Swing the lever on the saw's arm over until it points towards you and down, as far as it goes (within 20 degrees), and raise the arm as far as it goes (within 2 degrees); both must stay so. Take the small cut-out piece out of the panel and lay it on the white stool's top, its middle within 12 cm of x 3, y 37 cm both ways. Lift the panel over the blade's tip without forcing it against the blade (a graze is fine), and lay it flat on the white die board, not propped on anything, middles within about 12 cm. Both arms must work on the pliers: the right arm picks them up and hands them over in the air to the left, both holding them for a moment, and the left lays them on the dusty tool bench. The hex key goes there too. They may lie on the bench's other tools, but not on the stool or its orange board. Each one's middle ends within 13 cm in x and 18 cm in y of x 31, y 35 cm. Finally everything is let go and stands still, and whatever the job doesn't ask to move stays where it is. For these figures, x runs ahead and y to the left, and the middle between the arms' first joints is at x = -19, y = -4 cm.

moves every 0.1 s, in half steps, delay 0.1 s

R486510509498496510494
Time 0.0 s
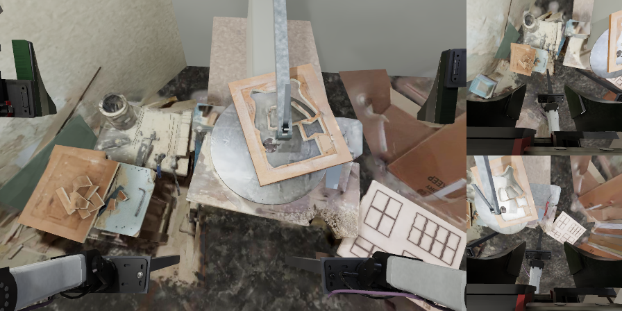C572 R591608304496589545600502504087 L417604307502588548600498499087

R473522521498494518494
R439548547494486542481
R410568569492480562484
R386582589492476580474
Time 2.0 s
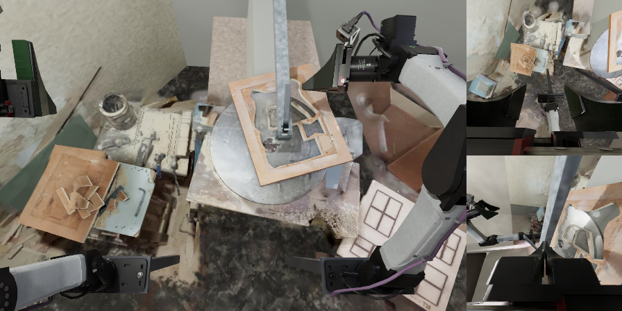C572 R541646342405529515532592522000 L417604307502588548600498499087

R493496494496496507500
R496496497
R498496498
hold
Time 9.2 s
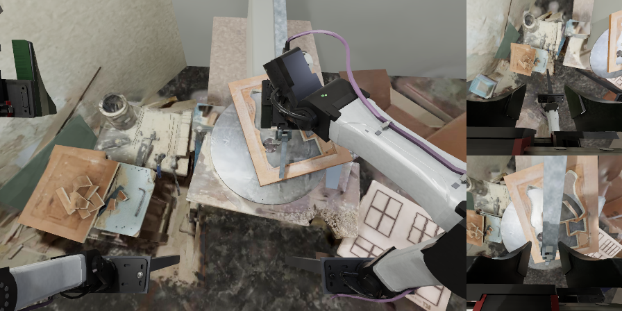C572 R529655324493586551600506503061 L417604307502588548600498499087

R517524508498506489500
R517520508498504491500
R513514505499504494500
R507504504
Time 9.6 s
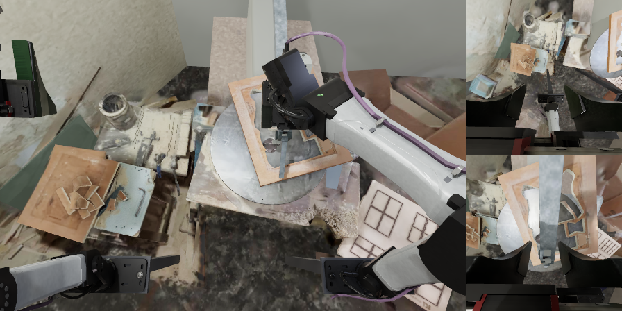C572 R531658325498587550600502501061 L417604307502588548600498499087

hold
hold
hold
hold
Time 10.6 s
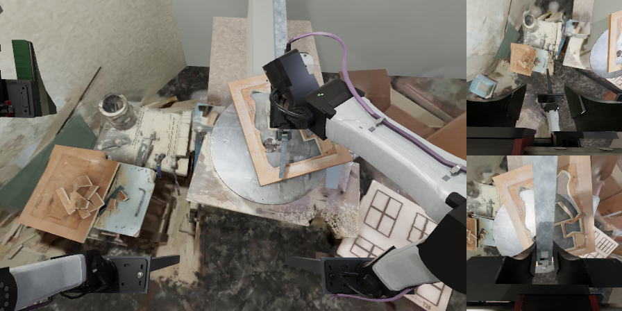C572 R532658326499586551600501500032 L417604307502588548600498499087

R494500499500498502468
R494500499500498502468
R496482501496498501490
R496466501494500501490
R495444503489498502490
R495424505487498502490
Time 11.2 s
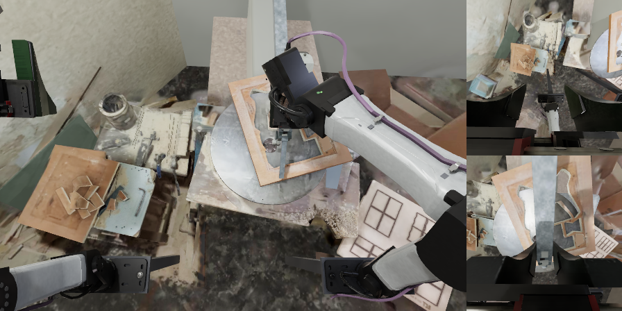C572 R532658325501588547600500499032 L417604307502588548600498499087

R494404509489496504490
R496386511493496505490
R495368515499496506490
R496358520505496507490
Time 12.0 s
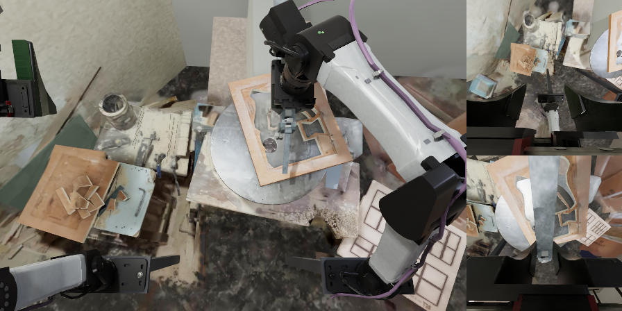C572 R532647326503597524600497499033 L417604307502588548600498499087

R495400524523496509490
R494410521525496509490
R494414521527498510490
R495416524527498510490
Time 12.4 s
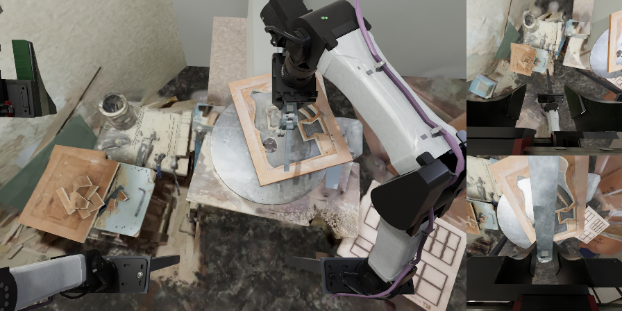C572 R533644326503597523600497499033 L417604307502588548600498499087

R495416524527498510490
R495416524527498510490
R496420522527498510490
R496428522525498509490
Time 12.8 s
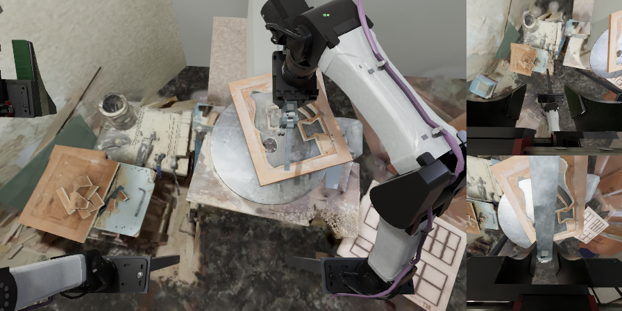C572 R532642327503597524600497499033 L417604307502588548600498499087

R498438520523500509490
R496446518521500508490
R497456516519502506490
R497460516519502506490
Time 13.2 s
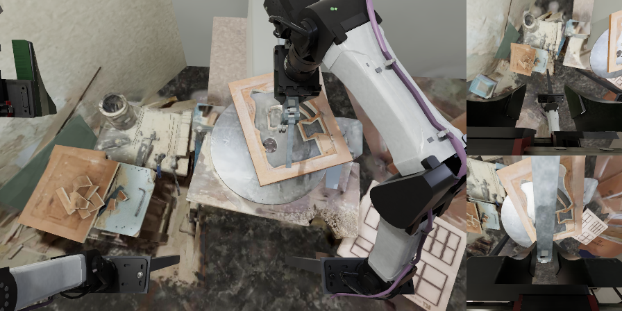C572 R532639327502597525600498500033 L417604307502588548600498499087

R497464516517502506490
R497470514515502505490
R498484512509502504490
R496498507
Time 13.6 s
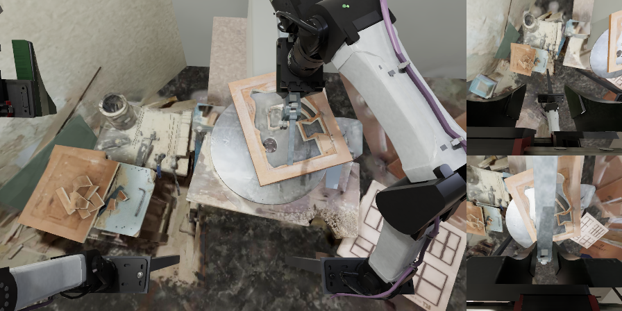C572 R532634329499595532600501500032 L417604307502588548600498499087

R497506505
R497508505
R497508505
R497506505
R497506505
R497506505
R497506505
R497506505
R497506505
R497506505500500500538
R497506505500500500538
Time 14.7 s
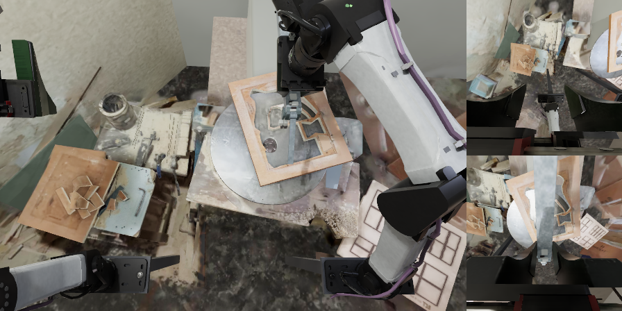C572 R532633330499594534600501500036 L417604307502588548600498499087

R498510500498500500532
R510564461467498489500
R512614449449496479500
R512626449446496477500
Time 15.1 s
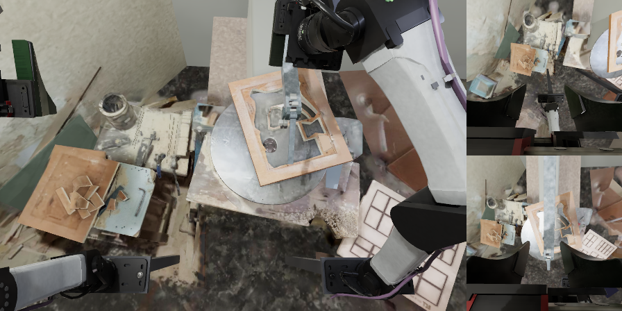C572 R530619337491583555599511499069 L417604307502588548600498499087

R515618448447496479500
R516568444459496481500
R516510444472496486500
R521450449487498491500
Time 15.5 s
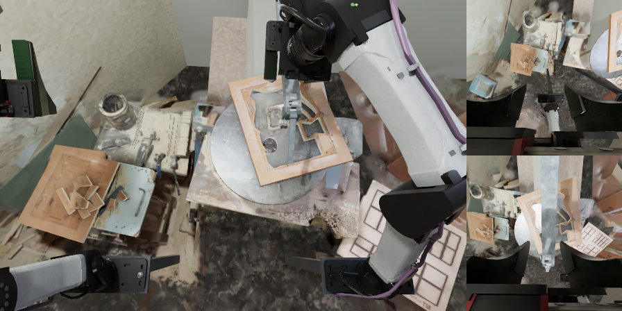C572 R530631334497591542600504499069 L417604307502588548600498499087

R522410453497498493500
R561432453491500492500
R600474451480500488500
R649516449467498483500
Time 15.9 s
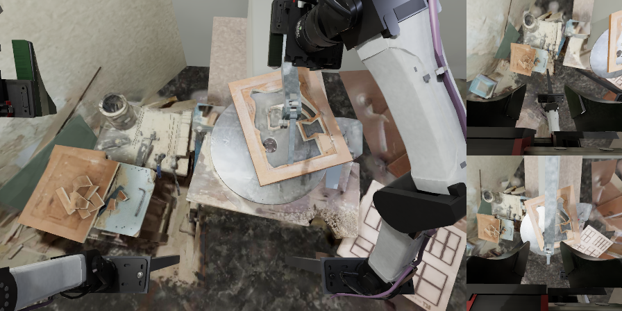C572 R532618334494588547600507500069 L417604307502588548600498499087

R685510452466496487500
R679520451471488490500
R651538449473480494500
R599584457472468496500
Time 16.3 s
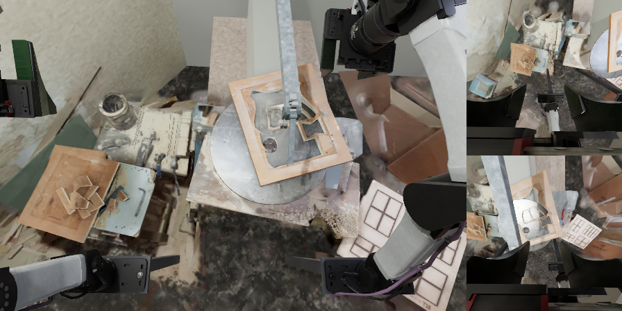C572 R563626331502595532600501493069 L417604307502588548600498499087

R563616480476460499500
R538640495476456499500
R527642506478458500500
R504630521480460500500
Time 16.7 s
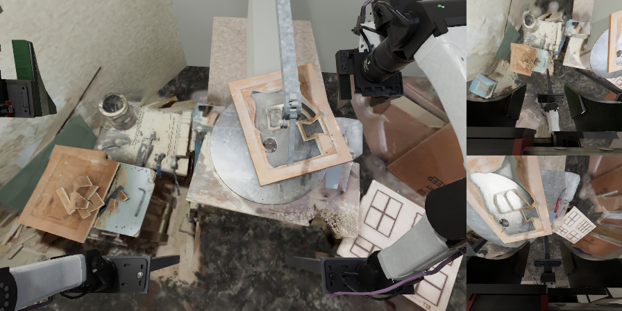C572 R571647327499599517600500509069 L417604307502588548600498499087

R481632525474460499500
R470606516474466499500
R471574502478472500500
R476526495485480501500
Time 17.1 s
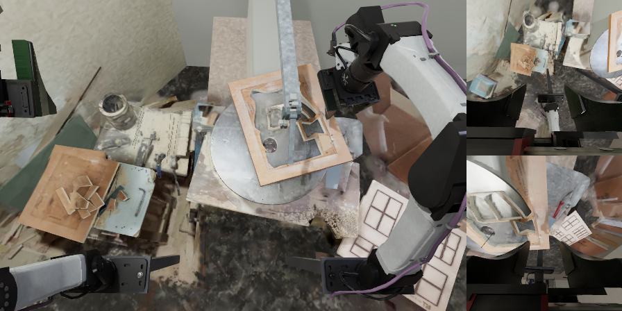C572 R569668332499600505597500522069 L417604307502588548600498499087

R487496493491486502500
R495486493493490503500
R498490487492492500500
R499492484490492500500
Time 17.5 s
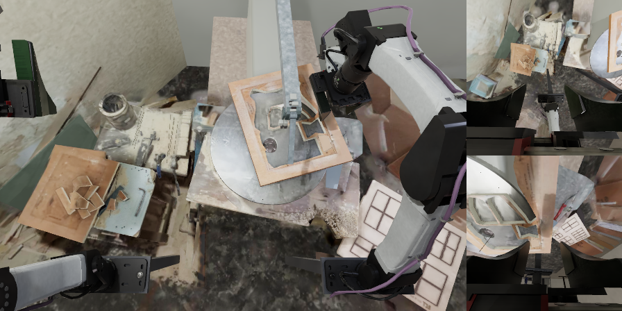C572 R567669333498600506597501525069 L417604307502588548600498499087

R499494484490494500500
R499496484492494500500
R500500478488496500500
R501502476488498500500
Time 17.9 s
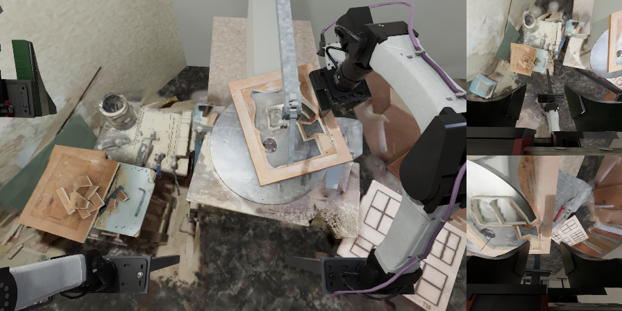C572 R567667334497600507596501528069 L417604307502588548600498499087

R502502480490498500500
R501500486494500499500
R500500492
hold
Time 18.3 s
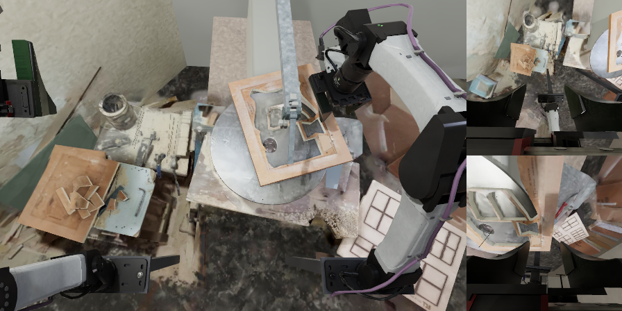C572 R567668331497600503596502529069 L417604307502588548600498499087

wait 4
R504520499
R507542497
R507560497
R505568507
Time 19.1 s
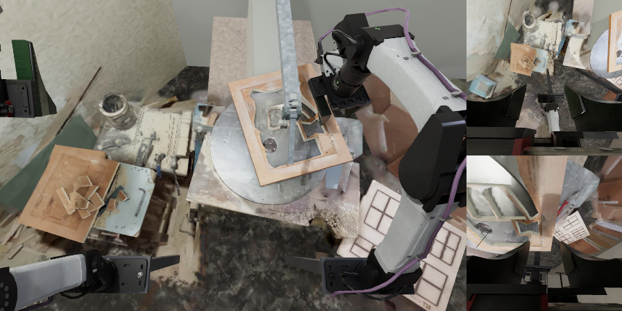C572 R568672328498600499596502529069 L417604307502588548600498499087

R504562519508500502500
R503558523508500502500
R502542521508502502500
R503528517508500502500
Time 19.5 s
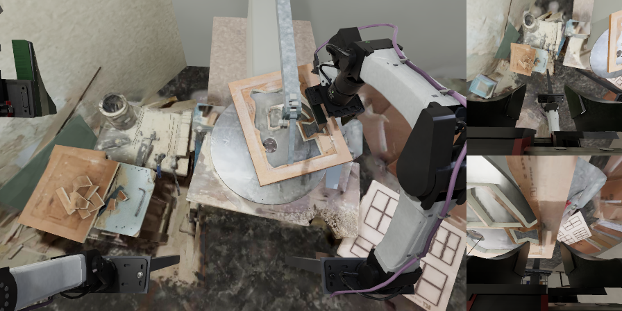C572 R568678329498600499596502529069 L417604307502588548600498499087

R503520513506500501500
R503520513506502501500
R503520513506500501500
R503520513506500501500
R503520513506502501500
R503520513506500501500
R503520513506500501500
R503520513506500501500
R503520513506502501500
R503520513506502501500
R503520513506500501500
R503510513506500501500
R502498511506500501500
R503494517506500501500
R501490523506500501500
R501490525508500502500
R499490524508500502500
R500500518506500501500
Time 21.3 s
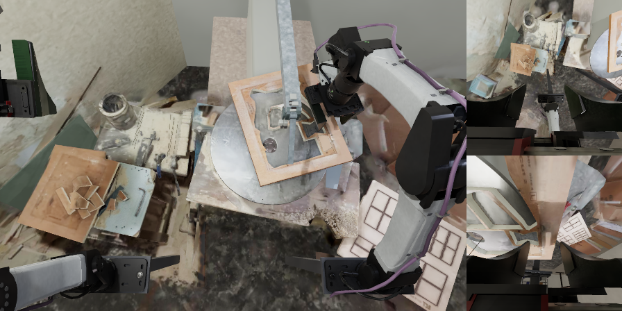C572 R567678329498600500596502529069 L417604307502588548600498499087

R500508518
R500516518
R500520518506500501500
R501516516
R502512513
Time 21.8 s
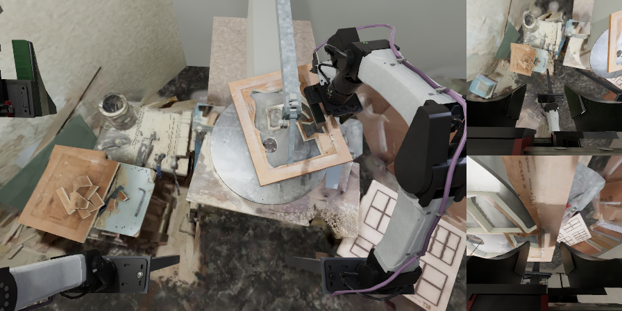C572 R567680331497600501596502529069 L417604307502588548600498499087

R502510509
R503508507
R503508507
R503508505
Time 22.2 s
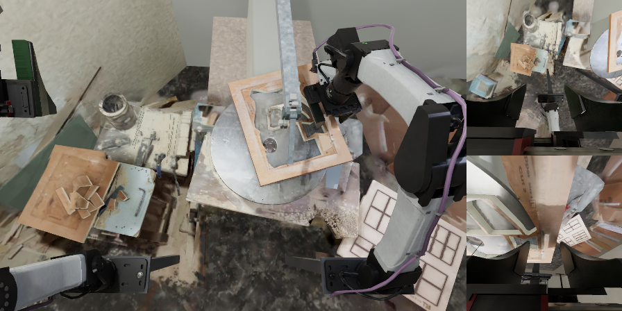C572 R567680331497600502596502529069 L417604307502588548600498499087

R503508505
R502506502
R502504502
hold
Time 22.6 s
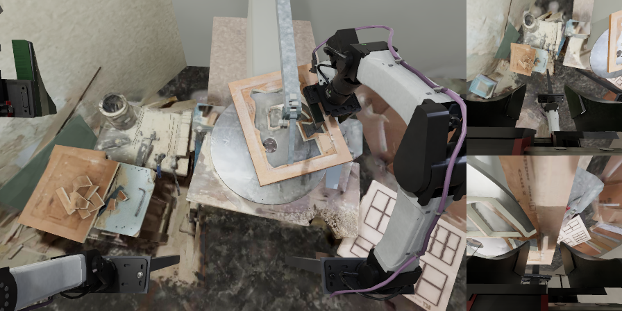C572 R567681332497600502596502529069 L417604307502588548600498499087

hold
hold
hold
R502500498500502500460
R502500498500500500460
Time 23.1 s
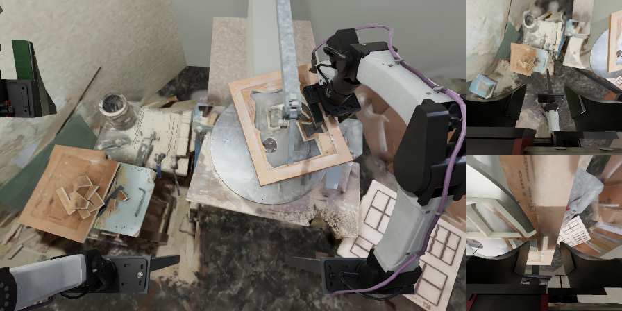C572 R567681332497600503596502529053 L417604307502588548600498499087

R502500500500500500460
R500498500500500500460
R500498500500500500460
R500498500500500500460
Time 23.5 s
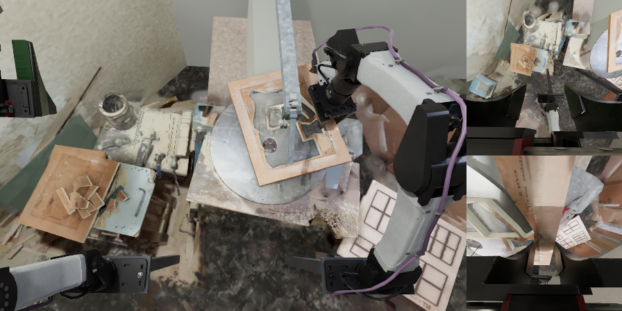C572 R567681332497600503596502529041 L417604307502588548600498499087

R502494492500506500490
R503490484500510500490
R508492463500526500490
R512492439500540500490
R512492423498552500490
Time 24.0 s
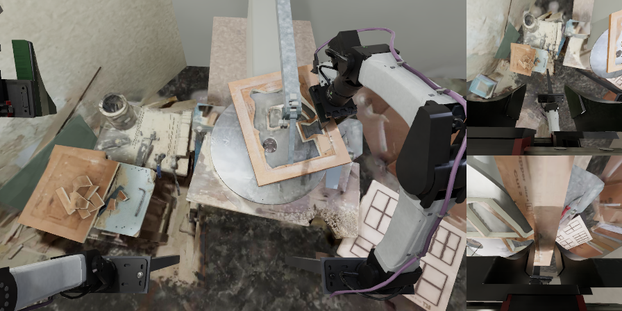C572 R568681329496600504597502524041 L417604307502588548600498499087

R500500500500500500490
R500500500500500500490
R497500526498492500490
R496500520
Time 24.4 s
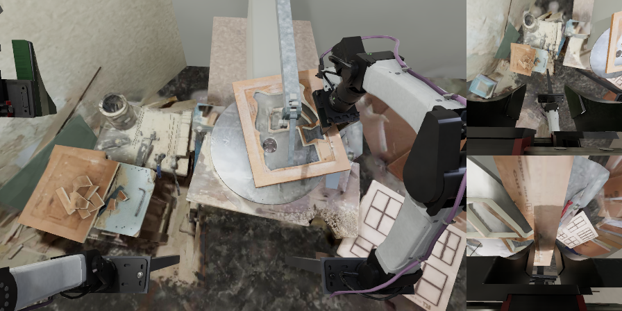C572 R568681327496600503598503522041 L417604307502588548600498499087

R496500518
R497500516
R497500514
R497500514
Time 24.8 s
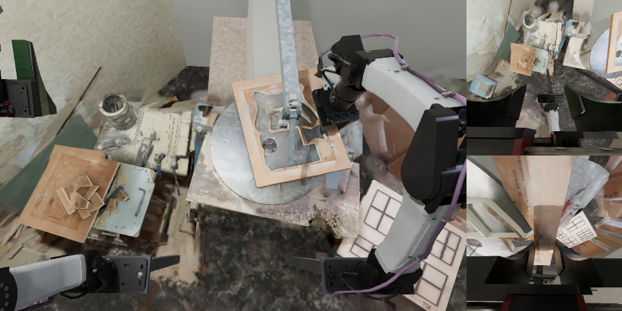C572 R568681328497600502597503522041 L417604307502588548600498499087

R497492516
R495484513502500498490
R498484498502508498490
R501484484502518498490
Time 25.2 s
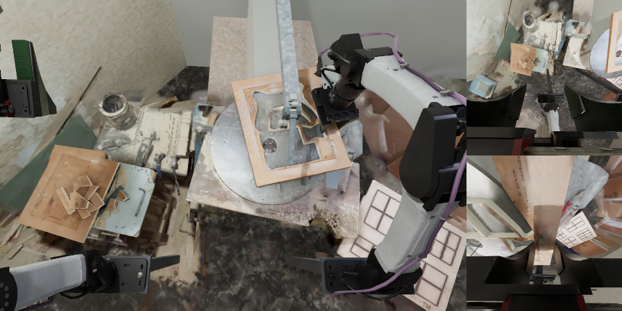C572 R568681329497600502597503523041 L417604307502588548600499499087

R504486468502528498490
R506486452502536498490
R506486442500542498490
R507486436498544498490
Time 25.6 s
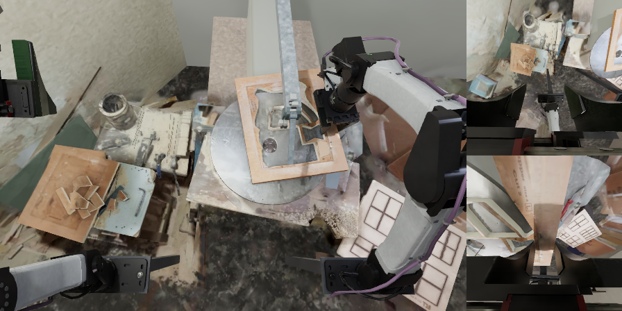C572 R568681326497600504599503514041 L417604307502588548600499499087

R500500500500500500490
R500500500500500500490
R500498512500494500490
hold
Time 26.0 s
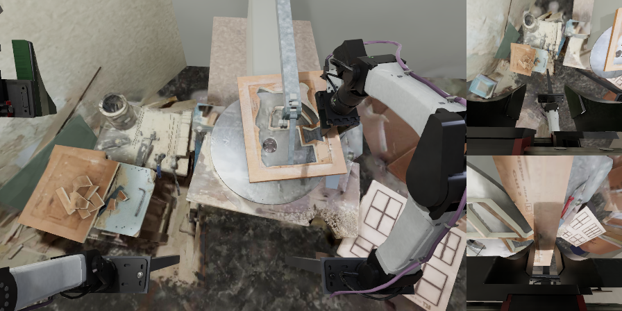C572 R568681325497600504599503511041 L417604307502588548600499499087

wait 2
R500488500498498498490
R500476500
R500476502
R500478500
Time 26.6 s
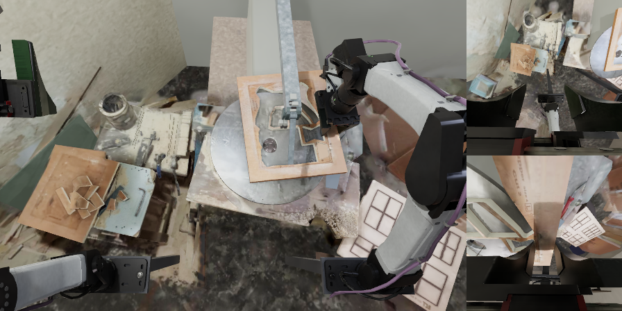C572 R568681326497600504599503512041 L417604307502588548600499499087

R500478498
R500478498
R500478498
R500478498
R500478498
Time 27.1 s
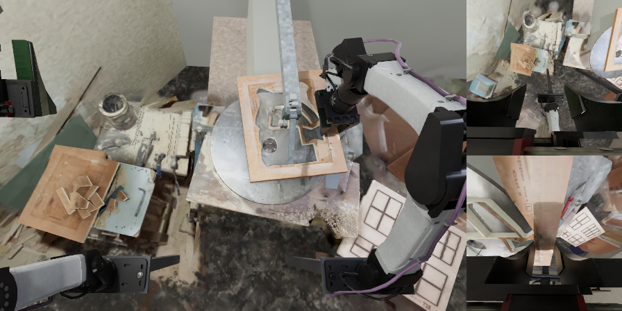C572 R568681326497600503599502512041 L417604307502588548600499499087

R498482500
R498486502
R498488502
R497490504
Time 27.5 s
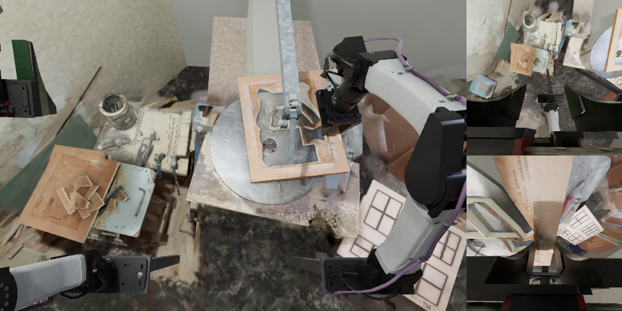C572 R569680325498600502599502512041 L417604307502588548600499499087

R497490504
R497490504
R499490504
R499492504
R499492504
R497492504
R497492504
R499492504
R499494504
R500496502
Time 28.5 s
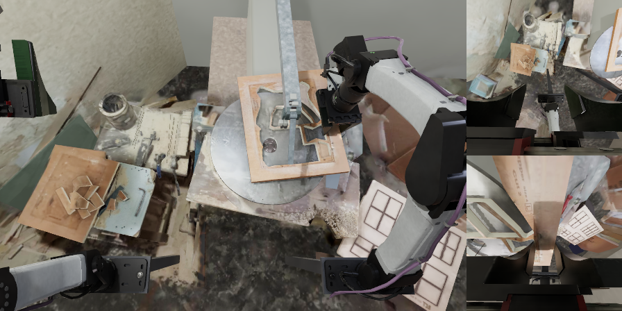C572 R569679326498600503599502512041 L417604307502588548600499499087

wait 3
R499502494500504500490
R500502488498508500490
R502504478498512500490
R504508470498516500490
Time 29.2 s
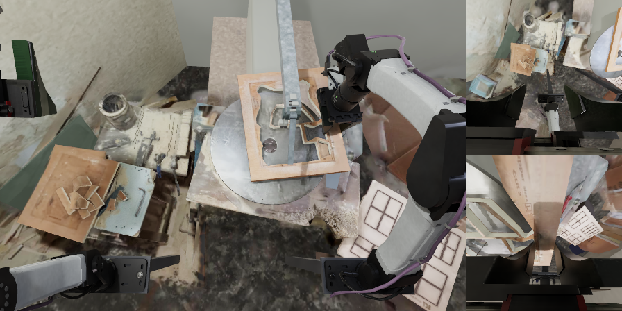C572 R569678326498600504599502511041 L417604307502588548600499499087

R506512462496520499490
R505516464496520499490
R504518468498522500490
R504518468498522498490
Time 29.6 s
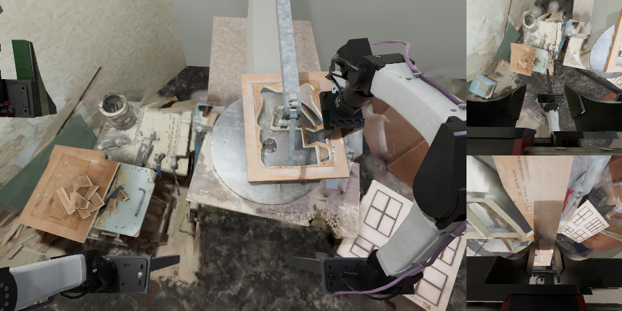C572 R569677320498600502600502504041 L417604307502588548600499499087

R504518470500522498490
R505516475502522498490
R505518476502522498490
R503518476502522498490
